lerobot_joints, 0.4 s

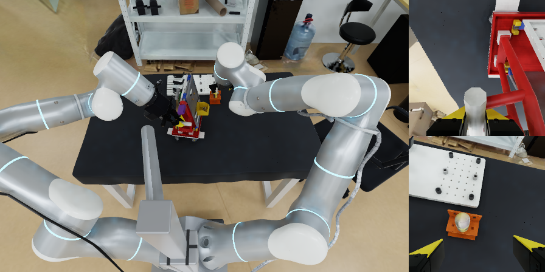R joints 43 -46 -33 113 -63 62 52, 712 -138 132, 44 1 -90, 26 -96 11, 72. L joints 40 -34 -52 123 43 42 -126, 447 46 200, -8 -64 -77, 99 -12 0, 16. Camera -115 -42 965, 55 -1 -84, 1 -100 2
{"right_j1.pos": 43.3, "right_j2.pos": -45.5, "right_j3.pos": -32.6, "right_j4.pos": 112.8, "right_j5.pos": -63.3, "right_j6.pos": 62.1, "right_j7.pos": 51.7, "right_grip.pos": 84, "left_j1.pos": 40.3, "left_j2.pos": -33.7, "left_j3.pos": -51.7, "left_j4.pos": 123.2, "left_j5.pos": 43.2, "left_j6.pos": 41.7, "left_j7.pos": -125.7, "left_grip.pos": 19}

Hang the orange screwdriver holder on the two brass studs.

{"right_j1.pos": 39.4, "right_j2.pos": -47.0, "right_j3.pos": -31.3, "right_j4.pos": 112.6, "right_j5.pos": -74.9, "right_j6.pos": 64.6, "right_j7.pos": 69.0, "right_grip.pos": 85, "left_j1.pos": 40.3, "left_j2.pos": -33.7, "left_j3.pos": -51.7, "left_j4.pos": 123.2, "left_j5.pos": 43.2, "left_j6.pos": 41.7, "left_j7.pos": -125.7, "left_grip.pos": 0}
